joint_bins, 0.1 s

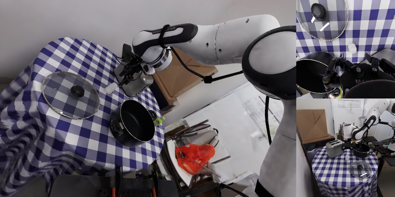R joints 25 41 -18 -101 15 139 95, 651 104 112, 0 0 -100, 100 -8 0, 82. Camera 69 424 512, 64 -62 -45, -14 -67 73

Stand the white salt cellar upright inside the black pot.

127 131 129 129 129 130 127 237
